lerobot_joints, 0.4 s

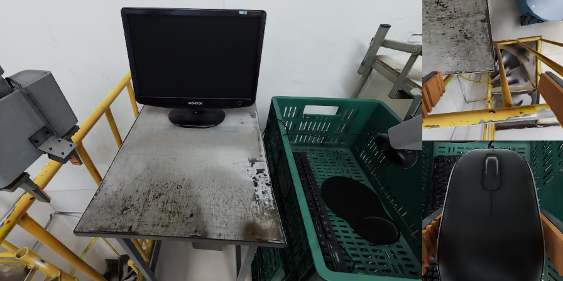R joints -127 -32 83 -97 79 29, 646 -442 145, 52 -4 -86, -7 -100 0, 56. L joints -69 69 -73 -118 110 42, 501 250 221, 1 0 -100, -99 17 -1, 68. Base. Camera 296 0 482, 75 1 -66, 0 -100 -1
{"right_j1.pos": -127.3, "right_j2.pos": -32.3, "right_j3.pos": 82.8, "right_j4.pos": -97.4, "right_j5.pos": 79.4, "right_j6.pos": 29.2, "right_grip.pos": 83, "left_j1.pos": -68.9, "left_j2.pos": 69.3, "left_j3.pos": -73.1, "left_j4.pos": -118.2, "left_j5.pos": 109.7, "left_j6.pos": 42.1, "left_grip.pos": 99, "forward.pos": 0.0, "left.pos": 0.0, "turn_left.pos": 0.0}

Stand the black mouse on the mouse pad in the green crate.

{"right_j1.pos": -139.5, "right_j2.pos": -29.7, "right_j3.pos": 81.0, "right_j4.pos": -102.0, "right_j5.pos": 67.6, "right_j6.pos": 27.9, "right_grip.pos": 75, "left_j1.pos": -68.9, "left_j2.pos": 69.3, "left_j3.pos": -73.1, "left_j4.pos": -118.2, "left_j5.pos": 109.7, "left_j6.pos": 42.1, "left_grip.pos": 99, "forward.pos": 0.0, "left.pos": 0.0, "turn_left.pos": -0.1}
